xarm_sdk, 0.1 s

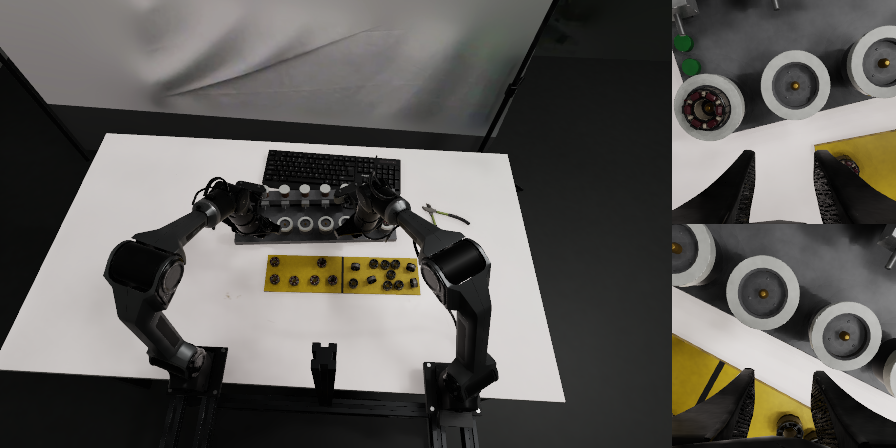R 370 -72 96, 15 8 -99, 51 -86 0, 34. L 343 211 101, 18 -1 -98, -16 -99 -2, 33. Camera -131 -20 983, 50 1 -86, 6 -100 2
right.set_servo_cartesian([370.4, -71.9, 96.5, 179.8, -9.7, 30.9])
right.set_gripper_position(287)
left.set_servo_cartesian([342.9, 211.4, 100.8, -179.1, -10.6, -9.5])
left.set_gripper_position(285)

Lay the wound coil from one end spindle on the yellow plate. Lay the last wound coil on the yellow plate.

right.set_servo_cartesian([387.4, -101.5, 103.1, 179.8, -9.7, 26.1])
right.set_gripper_position(279)
left.set_servo_cartesian([356.4, 227.3, 103.6, -179.6, -10.0, -8.7])
left.set_gripper_position(281)
